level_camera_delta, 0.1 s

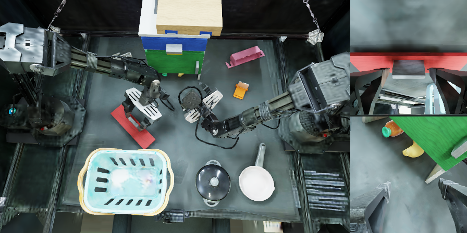R 63 716 363, -33 38 86, 72 -49 49, 64. L -162 740 243, -38 85 -36, 69 1 -72, 63. Camera 777, -1 94 34, 100 1 0

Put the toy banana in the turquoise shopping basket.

R500500500500500500500 L504491504500500499501
